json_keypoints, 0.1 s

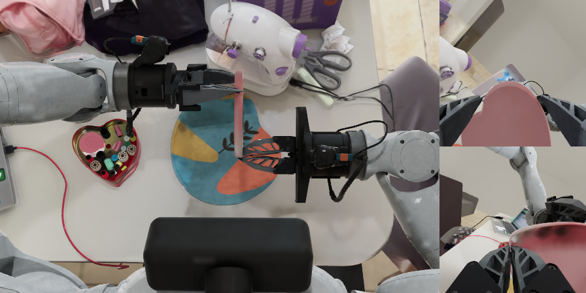R 277 -12 157, -1 100 2, 92 0 39, 2. L 376 7 204, 1 -100 0, -70 0 71, 78. Camera -7 -17 886, 38 6 -92, 3 -100 -5
{"right": {"points": [278.4, -132.2, 154.6, 267.0, -12.3, 152.4, 287.0, -12.2, 160.8]}, "left": {"points": [374.6, 126.8, 204.0, 341.2, 6.6, 239.5, 410.0, 6.9, 169.4]}}

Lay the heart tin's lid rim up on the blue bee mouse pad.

{"right": {"points": [278.6, -132.0, 154.3, 267.9, -12.1, 152.5, 286.3, -12.0, 160.2]}, "left": {"points": [374.9, 150.5, 204.3, 341.2, 30.3, 239.7, 410.4, 30.8, 169.1]}}
